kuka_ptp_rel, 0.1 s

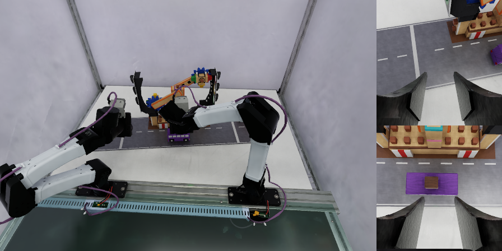R joints 63 94 62 -19 45 40, 266 0 117, 83 9 -56, 12 -99 1, 48. L joints -36 27 23 -21 -30 -13, 227 238 150, 93 -6 -37, -6 -100 1, 43. Camera -459 -83 819, 72 5 -69, 6 -100 -1

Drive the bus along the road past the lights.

R: PTP_REL {A1 -0.03, A2 0.15, A3 0.06, A4 0.20, A5 0.03, A6 -0.02}
R: GRIP(47.8)
L: PTP_REL {A1 0.22, A2 -0.17, A3 -0.05, A4 -0.03, A5 0.34, A6 0.14}
L: GRIP(42.0)
